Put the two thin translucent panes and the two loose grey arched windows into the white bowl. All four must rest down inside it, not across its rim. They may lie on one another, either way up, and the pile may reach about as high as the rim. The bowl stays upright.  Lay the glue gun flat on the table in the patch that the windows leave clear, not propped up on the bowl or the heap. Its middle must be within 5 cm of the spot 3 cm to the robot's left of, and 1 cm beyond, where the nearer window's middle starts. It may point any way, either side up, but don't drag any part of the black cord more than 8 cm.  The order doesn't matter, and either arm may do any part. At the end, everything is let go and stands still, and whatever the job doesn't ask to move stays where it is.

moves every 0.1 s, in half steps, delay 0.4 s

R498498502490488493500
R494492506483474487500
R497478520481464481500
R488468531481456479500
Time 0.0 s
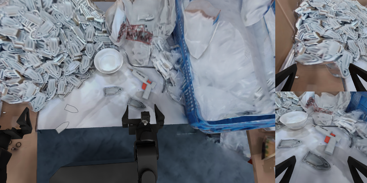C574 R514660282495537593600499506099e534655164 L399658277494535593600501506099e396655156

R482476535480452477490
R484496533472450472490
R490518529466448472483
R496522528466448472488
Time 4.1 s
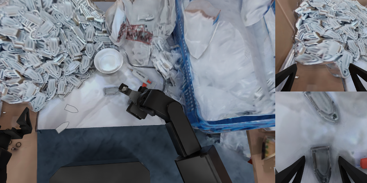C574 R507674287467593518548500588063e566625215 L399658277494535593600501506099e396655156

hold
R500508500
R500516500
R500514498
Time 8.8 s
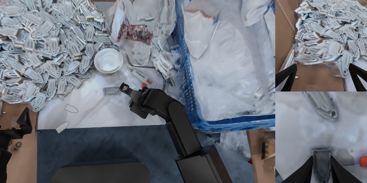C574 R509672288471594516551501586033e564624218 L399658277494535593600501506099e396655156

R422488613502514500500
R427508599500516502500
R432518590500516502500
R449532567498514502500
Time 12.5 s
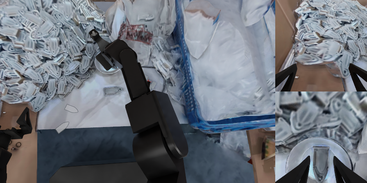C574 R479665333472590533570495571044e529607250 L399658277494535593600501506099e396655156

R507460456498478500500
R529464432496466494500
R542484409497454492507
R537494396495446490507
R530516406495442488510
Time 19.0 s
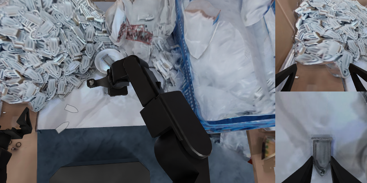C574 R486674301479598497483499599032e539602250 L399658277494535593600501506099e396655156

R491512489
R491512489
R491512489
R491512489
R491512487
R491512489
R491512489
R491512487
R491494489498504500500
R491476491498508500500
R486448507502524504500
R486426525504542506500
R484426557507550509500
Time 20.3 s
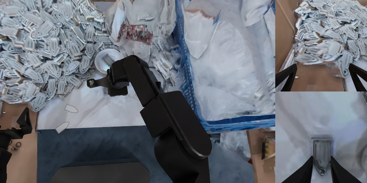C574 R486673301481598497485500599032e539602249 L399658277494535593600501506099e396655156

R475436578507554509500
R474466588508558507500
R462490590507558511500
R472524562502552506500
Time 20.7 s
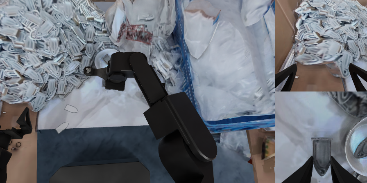C574 R485662307479598504515499599032e541602249 L399658277494535593600501506099e396655156

R485540543500550504500
R489536521500532504500
R484532503498516504500
R486526495498508504500
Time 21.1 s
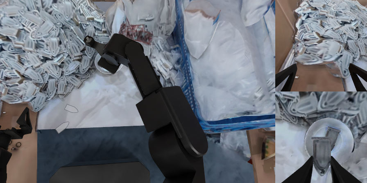C574 R483659325481596519555494583032e535600251 L399658277494535593600501506099e396655156

R485520489
R487516487
R487512489
R487512491
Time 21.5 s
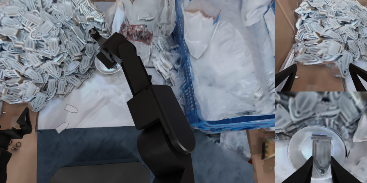C574 R483662330484596524569494572032e530601252 L399658277494535593600501506099e396655156

R487512491
R487512491
R487512491
R487512491
R487512491
R487512491
R489510491
R492508493
R496502498
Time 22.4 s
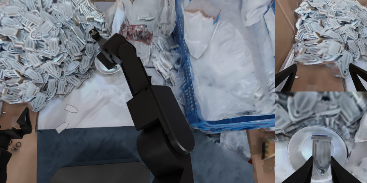C574 R483662330483596523569495572032e529602252 L399658277494535593600501506099e396655156

hold
hold
hold
hold
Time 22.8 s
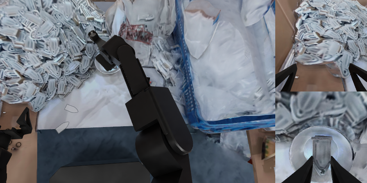C574 R482664329483596522569496572032e529602252 L399658277494535593600501506099e396655156

hold
R498500500500498500514
R498500500500498500513
R500500500500500500509
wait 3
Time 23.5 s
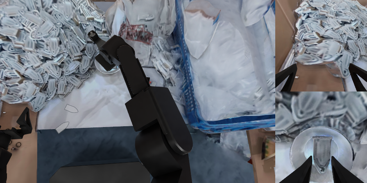C574 R481664328482596522568496573043e529603252 L399658277494535593600501506099e396655156

R495482492
R487464483
R453454451500492500500
R437452428498486496500
R414468406498478496500
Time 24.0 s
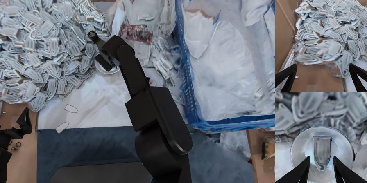C574 R482664328484597521569496572044e529604251 L399658277494535593600501506099e396655156

R405478395496474496500
R403494389493472491506
R393506387493470491506e468506504
R401518393493468491507e463494510
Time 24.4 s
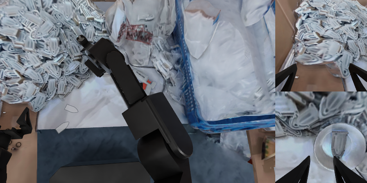C574 R472657315488598516566496575044e530609249 L399658277494535593600501506099e396655156

R424524405493468484505
R441526430493474487500
R450532445495474490500
R474530470495484492500e473470518
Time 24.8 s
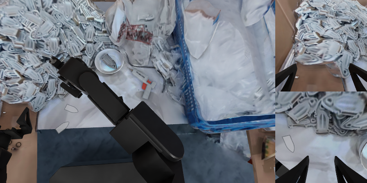C574 R455660294493600506551498586050e525613247 L399658277494535593600501506099e396655156

R493534486495490492500e482462523
R517516513503494488500
R511500517
R506498506
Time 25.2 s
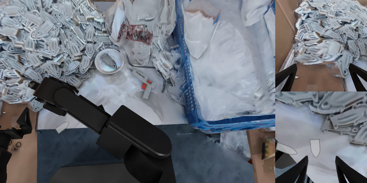C574 R443667280496600498537504593052e518612248 L399658277494535593600501506099e396655156

R506498506
R504496504
R504496504
R504496504
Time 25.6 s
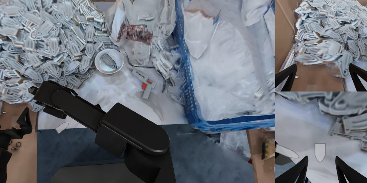C574 R444669281500600499536501593052e516609250 L399658277494535593600501506099e396655156

R504498504
R504496504
R504496506
R504496506
R504496506
R504496506
R504496506
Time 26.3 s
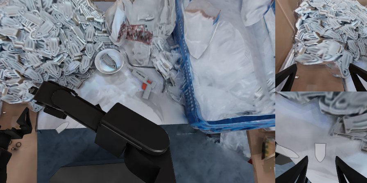C574 R444669281500600499535501594052e516609250 L399658277494535593600501506099e396655156

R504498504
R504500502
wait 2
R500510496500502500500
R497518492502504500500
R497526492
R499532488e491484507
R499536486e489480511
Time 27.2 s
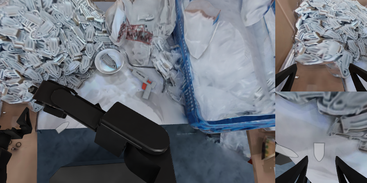C574 R444669282500600499535500593052e516608251 L399658277494535593600501506099e396655156

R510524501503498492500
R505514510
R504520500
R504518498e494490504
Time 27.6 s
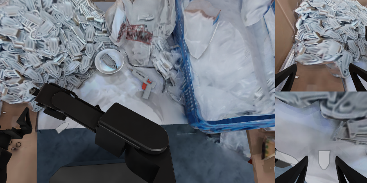C574 R443674279499600499536502593052e515607251 L399658277494535593600501506099e396655156

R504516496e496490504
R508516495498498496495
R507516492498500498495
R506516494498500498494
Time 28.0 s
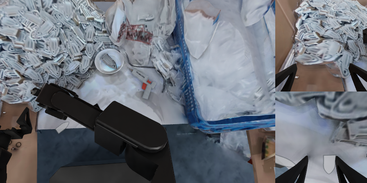C574 R443674282499600500537500593052e514605252 L399658277494535593600501506099e396655156

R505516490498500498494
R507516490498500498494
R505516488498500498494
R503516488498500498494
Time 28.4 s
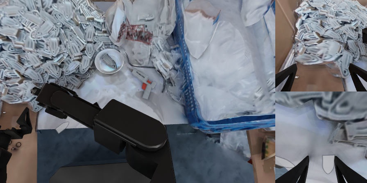C574 R443674282500600501537500593047e514604253 L399658277494535593600501506099e396655156

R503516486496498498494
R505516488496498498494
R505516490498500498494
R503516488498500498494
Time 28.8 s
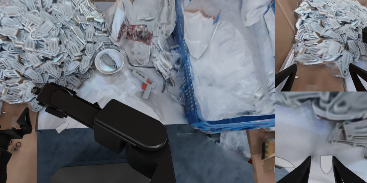C574 R444674282500600501538499592038e514603253 L399658277494535593600501506099e396655156

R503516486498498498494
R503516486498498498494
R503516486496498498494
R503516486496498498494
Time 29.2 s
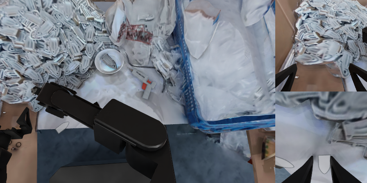C574 R444674283500600501538499593030e514603253 L399658277494535593600501506099e396655156

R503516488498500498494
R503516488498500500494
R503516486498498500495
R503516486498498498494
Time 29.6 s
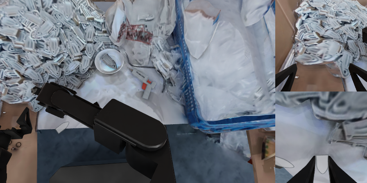C574 R444674283500600501537499593023e514603253 L399658277494535593600501506099e396655156

R501516486496498498495
R501516486496498498495
R505516488498500498507
R505516490
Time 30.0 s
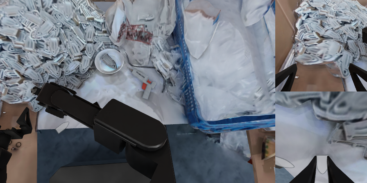C574 R443674282500600501537499593019e514603253 L399658277494535593600501506099e396655156

R505516488
R505516488
R505516488
R505516488
R505516488
R503516488
R503516488
R505516488
R505516488
R505506488
R505496488
R501484488498500500538
R499474490498498500538e505470512
R496470494500498502525e507460516
R501464508506496500507
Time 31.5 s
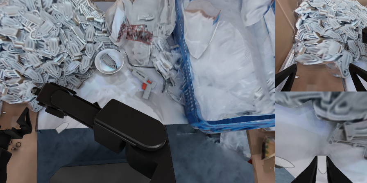C574 R444674282501600500537499593017e514602253 L399658277494535593600501506099e396655156

R500476504
R500490496
R498494496
R498494496
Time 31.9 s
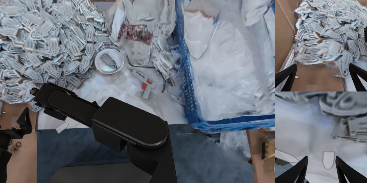C574 R444670281501600499538500593053e514599255 L399658277494535593600501506099e396655156

R498494496
R498494496
R498494496
R498494498
R500496500
R500496502
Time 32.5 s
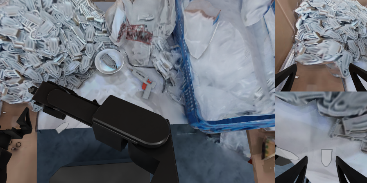C574 R444670281501600499537500593054e514598255 L399658277494535593600501506099e396655156

hold
hold
hold
hold
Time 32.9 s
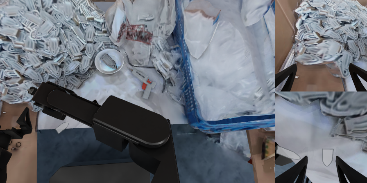C574 R444669281501600499537501593054e515598255 L399658277494535593600501506099e396655156

hold
R504498504
R510500507
R513500509
R515500509e505474508
R509500509e501468510
R515502513506498494500
R512512505
R510518499
R508522499
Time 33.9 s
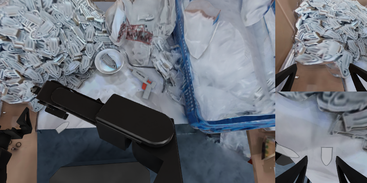C574 R446669282500600499537501593054e516596256 L399658277494535593600501506099e396655156

R506526498e490492503
R506528496e488490503
R510520505502500494500
R505512514
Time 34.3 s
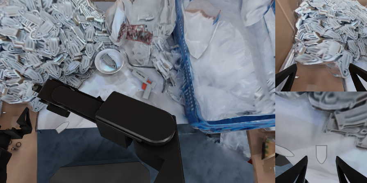C574 R446669283499600500537500593054e516594257 L399658277494535593600501506099e396655156

R503516510
R503520508
R502522504
R498522500
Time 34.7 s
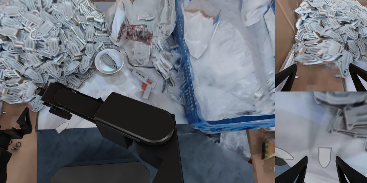C574 R447673282499600499536501593054e515593257 L399658277494535593600501506099e396655156

R496526496e482502499
R496528494e480504499
R500500500500500500500
hold
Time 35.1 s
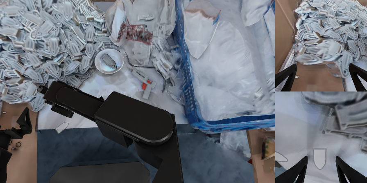C574 R448674284499600500538500593054e515593257 L399658277494535593600501506099e396655156

hold
R498504498
R498510498
R498518498
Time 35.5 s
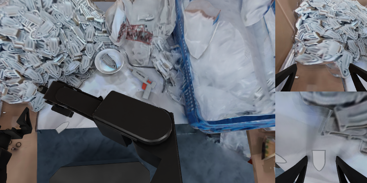C574 R448674284499600500537500593054e514592257 L399658277494535593600501506099e396655156

R500516500
R502514498
R502514500
R502514498
R502514500
R502514498
R500514500
R502516498
R502514500500500498495
R502514500500500498495
R500514498500500500494
R500514496500500500494
R500514494498500498494
R503516492498500498494
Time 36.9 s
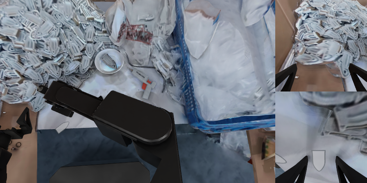C574 R448674284499600501537500593050e514592257 L399658277494535593600501506099e396655156

R500514494500500498494
R502514494498500498494
R501516492498498498494
R502514494498500498494
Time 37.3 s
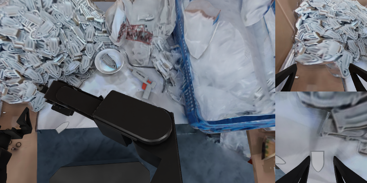C574 R448674285498600501537500593043e514592257 L399658277494535593600501506099e396655156

R502514494498500498494
R502514494498500498494
R502514494498500498494
R502514494498500498494
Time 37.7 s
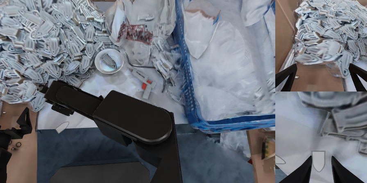C574 R448674285498600501537500593034e514592257 L399658277494535593600501506099e396655156

R502514494498500498494
R502514494498500498494
R500514494498500498494
R501514492498500498494
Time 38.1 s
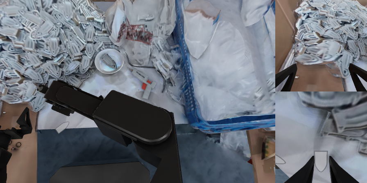C574 R448674285498600501537500593026e514592257 L399658277494535593600501506099e396655156

R501514492498500498495
R501514492498500498495
R501514492498500498507
R501514492
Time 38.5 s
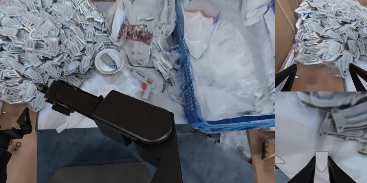C574 R448674285498600501537500593023e514592257 L399658277494535593600501506099e396655156

R501514492
R501514492
R501514492
R501514492
R501514492
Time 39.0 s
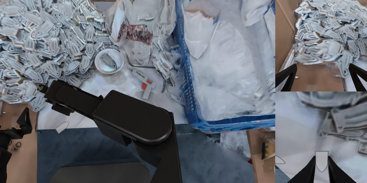C574 R448674285498600501537499593023e514592257 L399658277494535593600501506099e396655156

R501514492
R502494496500502498500
R506472498
R520440525504508502500
R530412556510512507500
R559404606517520509500
R572414627519522509500
R580446628517524509500
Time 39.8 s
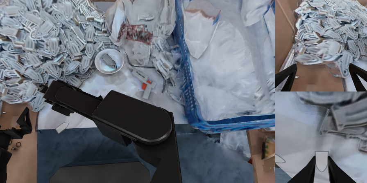C574 R449673283500600500539500592023e516590258 L399658277494535593600501506099e396655156

R587464636518530507500
R588478628518530505500
R582482622520530505500
R568492599516526505500
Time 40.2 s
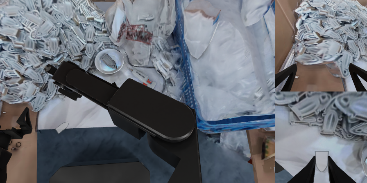C574 R460660303495599510549493587023e523583259 L399658277494535593600501506099e396655156

R555498582514524505500
R531506552510516503500
R508514527504506502500
R495512508
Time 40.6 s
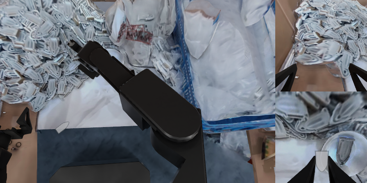C574 R475661323494598521563487576023e524582259 L399658277494535593600501506099e396655156

R500502506e500512498
R500492506
R494492504502504506500
R498494504
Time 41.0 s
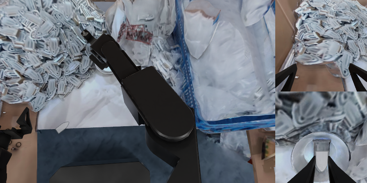C574 R479664330495597525568485572023e522583259 L399658277494535593600501506099e396655156

R496494500
R496494502
R494492502
R494492502
